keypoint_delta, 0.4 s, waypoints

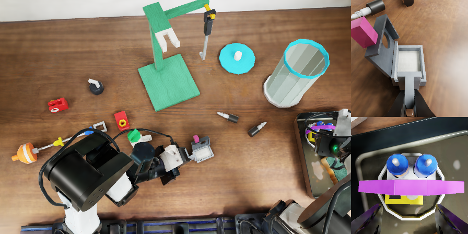R 432 828 251, 9 86 50, 98 1 -18, 50. L 22 864 200, 82 47 34, 39 -1 -92, 9. Camera 890, -1 93 36, 100 1 0

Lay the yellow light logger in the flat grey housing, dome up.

R503519510500501496499502494 L500500500497500508503500492
